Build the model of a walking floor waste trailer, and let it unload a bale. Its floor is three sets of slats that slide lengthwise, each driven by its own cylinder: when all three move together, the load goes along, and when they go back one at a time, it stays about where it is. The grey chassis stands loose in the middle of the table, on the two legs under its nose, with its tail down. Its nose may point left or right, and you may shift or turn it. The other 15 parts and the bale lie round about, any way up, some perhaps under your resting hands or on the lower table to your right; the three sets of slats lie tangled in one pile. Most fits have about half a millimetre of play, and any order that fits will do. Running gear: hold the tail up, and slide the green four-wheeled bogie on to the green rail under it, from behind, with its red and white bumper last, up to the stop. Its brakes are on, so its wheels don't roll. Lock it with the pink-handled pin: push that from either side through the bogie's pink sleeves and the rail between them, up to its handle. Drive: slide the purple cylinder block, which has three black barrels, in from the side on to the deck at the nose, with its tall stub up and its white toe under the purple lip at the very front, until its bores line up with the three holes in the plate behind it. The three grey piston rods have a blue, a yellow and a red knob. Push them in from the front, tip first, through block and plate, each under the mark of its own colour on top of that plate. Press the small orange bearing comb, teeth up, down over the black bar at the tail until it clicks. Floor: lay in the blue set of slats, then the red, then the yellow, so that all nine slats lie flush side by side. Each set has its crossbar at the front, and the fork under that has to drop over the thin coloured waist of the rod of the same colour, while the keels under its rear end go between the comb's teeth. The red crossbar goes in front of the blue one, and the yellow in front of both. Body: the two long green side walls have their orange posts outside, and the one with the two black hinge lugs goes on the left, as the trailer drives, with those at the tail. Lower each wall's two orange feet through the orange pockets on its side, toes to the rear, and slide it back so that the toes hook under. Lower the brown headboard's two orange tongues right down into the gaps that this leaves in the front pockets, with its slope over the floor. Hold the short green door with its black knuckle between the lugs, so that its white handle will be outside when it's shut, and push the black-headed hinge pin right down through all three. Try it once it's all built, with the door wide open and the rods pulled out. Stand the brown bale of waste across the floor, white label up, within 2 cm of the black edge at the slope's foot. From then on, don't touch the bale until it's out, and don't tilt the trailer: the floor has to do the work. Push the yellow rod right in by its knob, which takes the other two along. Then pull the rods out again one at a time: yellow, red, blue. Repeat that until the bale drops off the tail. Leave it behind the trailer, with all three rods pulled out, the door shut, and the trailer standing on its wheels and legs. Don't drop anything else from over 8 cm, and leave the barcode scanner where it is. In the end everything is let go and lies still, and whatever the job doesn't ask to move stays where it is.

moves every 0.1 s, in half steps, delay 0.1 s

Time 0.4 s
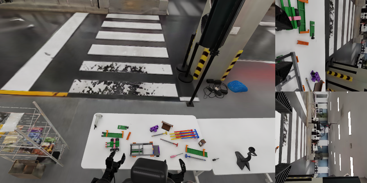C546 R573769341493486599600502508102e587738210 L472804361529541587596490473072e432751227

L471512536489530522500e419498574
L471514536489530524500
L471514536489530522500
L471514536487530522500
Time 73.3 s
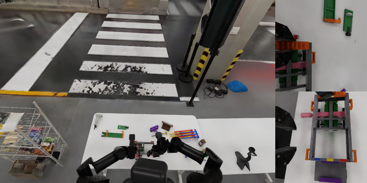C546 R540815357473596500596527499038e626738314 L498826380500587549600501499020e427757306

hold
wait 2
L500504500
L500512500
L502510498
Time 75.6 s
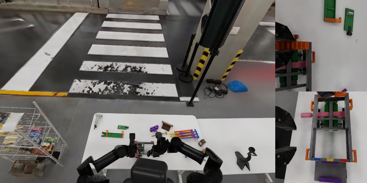C546 R540815357473596500596527499038e626738314 L498825380500589546600501499020e427757307

L499504496
hold
hold
hold
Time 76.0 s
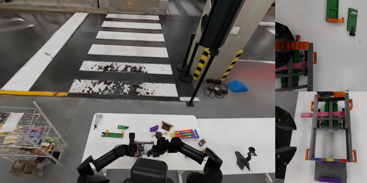C546 R540815357473596500596527499038e626738314 L497826379500590544600501499020e428757308

L500506500
L500512500
L502510498
L501512496
L502516498
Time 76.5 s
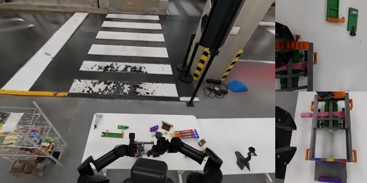C546 R540815357473596500596527499038e626738314 L498827380500590544600501500020e428757308

L500514498
L500500500
L500500500
hold
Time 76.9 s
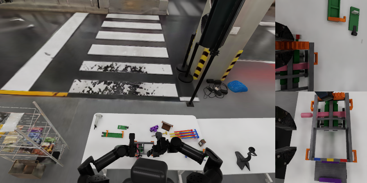C546 R540815357473596500596527499038e626738314 L498829380500590544600501500020e428757308

hold
hold
L500494498
L500484498
L500478500
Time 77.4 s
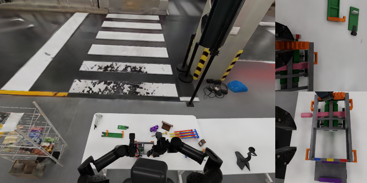C546 R540815357473596500596527499038e626738314 L498828380500590544600500499020e428757308

L498476502
L498486502
L496494503
L496498503
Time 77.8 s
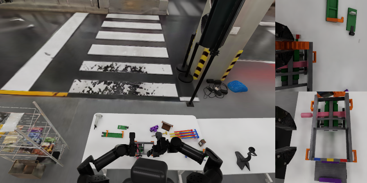C546 R540815357473596500596527499038e626738314 L498825379500590544600500499020e428756308

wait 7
L500506500
L500512500
L502510500
L504506497
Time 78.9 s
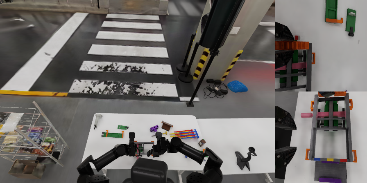C546 R540815357473596500596527499038e626738314 L497825380500590544600501500020e428756308

L504502497
L504502497
L504502497
L504502497
L504502497498502500490
L504502497
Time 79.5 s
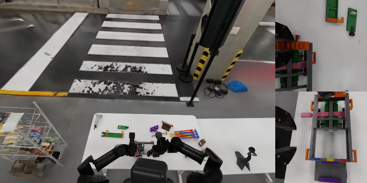C546 R540815357473596500596527499038e626738314 L498826380500590544600501499020e428756308

hold
hold
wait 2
L502506500
L500512500
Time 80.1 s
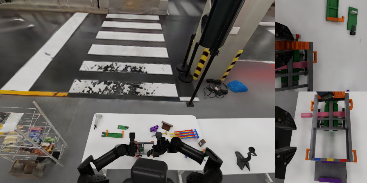C546 R540815357473596500596527499038e626738314 L498826380500590543600501499020e428757308

L500510500
L498510500
L500512500
L500510498
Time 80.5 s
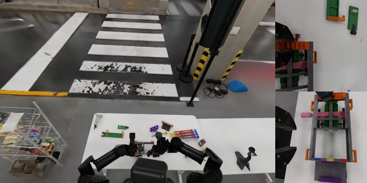C546 R540815357473596500596527499038e626738314 L498828380500590543600501499020e429757308

L500500500
L500500500
hold
hold
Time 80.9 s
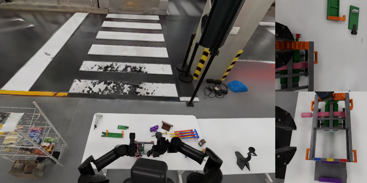C546 R540815357473596500596527499038e626738314 L498829380500590543600501499020e429757308

hold
L500492500
L500484500
L500478500
L496476503
L496484503
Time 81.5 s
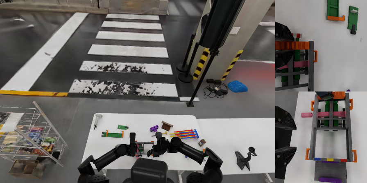C546 R540815357473596500596527499038e626738314 L499826379500590543600501499020e428757309

L497492505
L496498503
L496498503
L496498503
L496498503
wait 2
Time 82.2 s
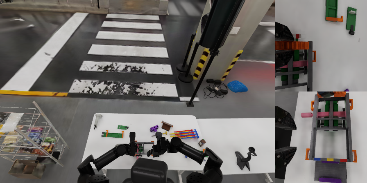C546 R540815357473596500596527499038e626738314 L498825380500590543600501499020e428756309

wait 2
L496506501
L494510499
L494512499
L497508496
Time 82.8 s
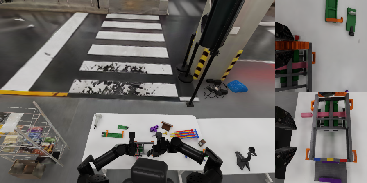C546 R540815357473596500596527499038e626738314 L497825380500590543600501499020e428756309

L500504498
hold
hold
L504502497
L504502497
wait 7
L500506500
L500512500
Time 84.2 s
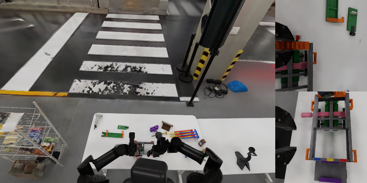C546 R540815357473596500596527499038e626738314 L497826380500590543600501499020e428756308

L500510498
L500510500502500500490
L500512502
L500510498
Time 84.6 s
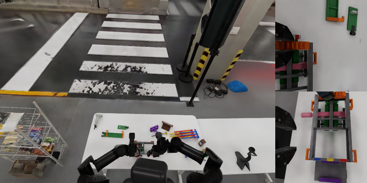C546 R540815357473596500596527499038e626738314 L497828380500590544600500499020e428757308

L500500500
L500500500
hold
hold
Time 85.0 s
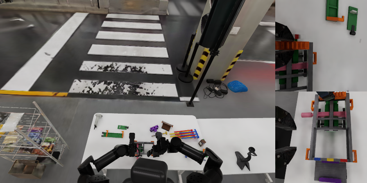C546 R540815357473596500596527499038e626738314 L498828381500590544600500499020e428757308

hold
L500486500
L500470500
L499474504
L495488505
L496498501
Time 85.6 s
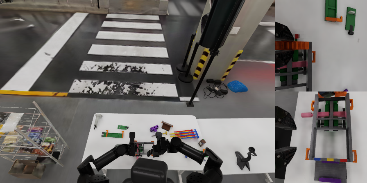C546 R540815357473596500596527499038e626738314 L498825380500590544600500499020e428756309

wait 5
L498504500
L498510498
L498516498
L499518496498500500490
L499512496
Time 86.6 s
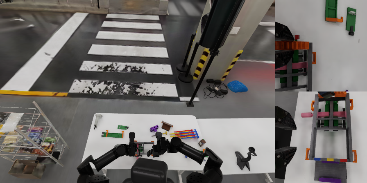C546 R540815357473596500596527499038e626738314 L497826380500590544600501499020e428756308

L502504498
L504502497
hold
hold
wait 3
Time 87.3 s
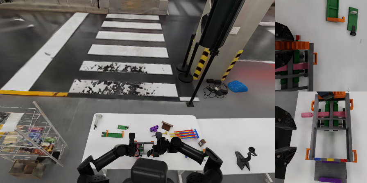C546 R540815357473596500596527499038e626738314 L497827380500590543600501499020e428756308

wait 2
L500504502
L500508502
L500510500
L502510500
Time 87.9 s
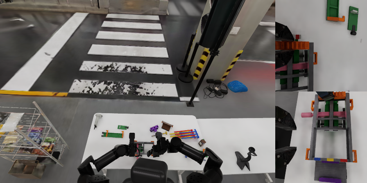C546 R540815357473596500596527499038e626738314 L497828380500590543600501499020e428757308

L502506500
hold
hold
hold
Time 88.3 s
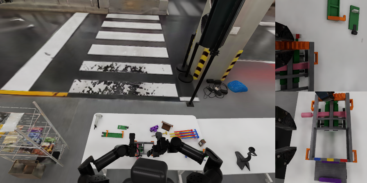C546 R540815357473596500596527499038e626738314 L498829380500590543600501499020e429757308

L498502500
L498506500
L498508500
L500510498
L500508500
L500510498
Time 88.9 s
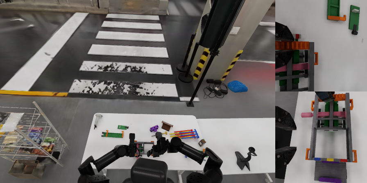C546 R540815357473596500596527499038e626738314 L498831380500590544600501498020e429757308

L500512498
L500512498
L500508498
L500500500
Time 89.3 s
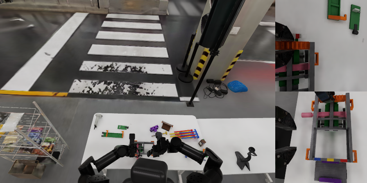C546 R540815357473596500596527499038e626738314 L498832381500590544600501499019e429757308

hold
hold
hold
hold
R510496529512496498511 L500500500500500500523
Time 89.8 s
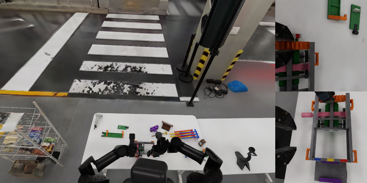C546 R540815357473596500596527499038e626738314 L498832381500590544600500499019e429757308

R522492558522492497511 L500500500500500500523
R525488565522492497508 L500500500500500500520
R527492567522492497500 L500500500500500500508
R528500571524492497500
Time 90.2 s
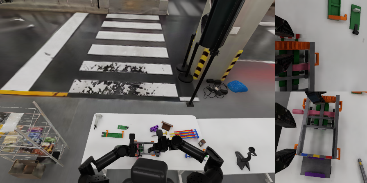C546 R543814367474596511596526508048e626736315 L498832381500590543600500499040e429757308

R527502567522494497500
R525506563522492497500 L501486494
R527512567524490497500 L500470486
R529514563522492497500 L500466486
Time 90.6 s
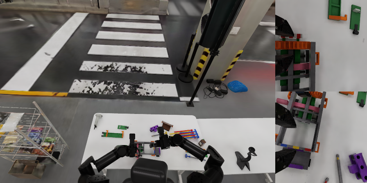C546 R548815380474593525596522518048e626735316 L498830379500590543600501499041e429757308

R528516561520494497500 L498466486
R527518563522492497500 L498464484
R527516563522492497500e494512497 L498466486
R522516562520492497500e492514497 L499480494
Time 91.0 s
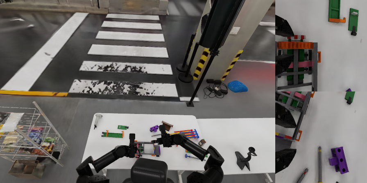C546 R554818394474588539595516527048e626734316 L498823376500590543600501499041e426756307

R522518562520492499500 L500494498
R522518562522492499500
R524528557520492497500 Le491490507
R521534554518492498500 Le489488510
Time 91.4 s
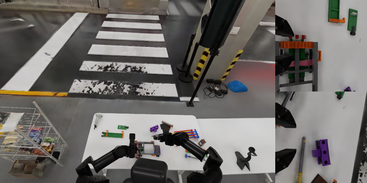C546 R559821407472582551593510535048e625736316 L498822375500590543600500499041e426756307

R521532550518494498500
R514522528512496498500
R509524519508496499500
R507522523508496499500
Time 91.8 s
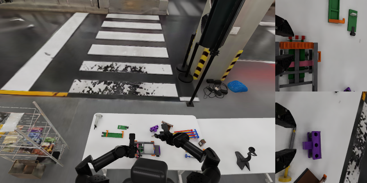C546 R563826416471576558592505540048e623739316 L498822376500590543600501499041e425755308

R509524523506498499500
R507520519506498499500
R504516514506498499500
R503514510
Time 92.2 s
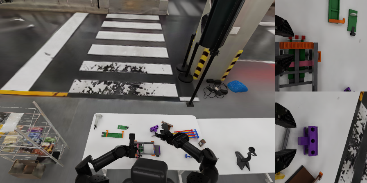C546 R564829421470573562591502542048e620741317 L498822376500590543600501499041e425755308

R503512510504498499500 Le493490509
R502510512 Le493488509
R501512508504498499500
R501510508
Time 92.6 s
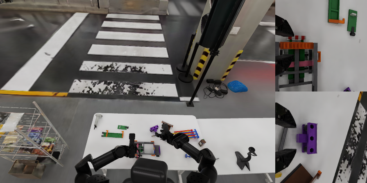C546 R565831423470571564590500543048e619742318 L498822376500590544600501499041e424754309

R500508502
hold
hold
hold
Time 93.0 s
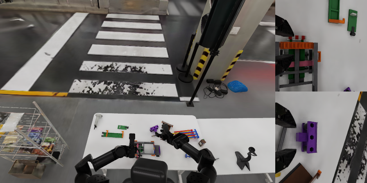C546 R566832423470571564590500543048e618742318 L498822376500590543600501499041e424754309

hold
hold
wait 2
R494514513
R487524522
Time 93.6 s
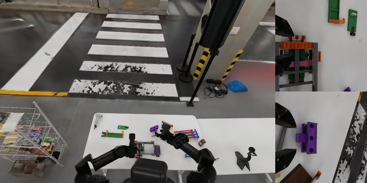C546 R565833424470571564590500543048e617743318 L498822376500590543600500499041e424753309

R485524524
R493518521
R496516519502502500500
R496512515
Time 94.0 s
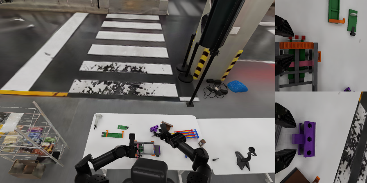C546 R562838428470570564590500543048e611745321 L498822376500590543600500499041e424753309

R497508508
R499506506
R497506510
R496508513
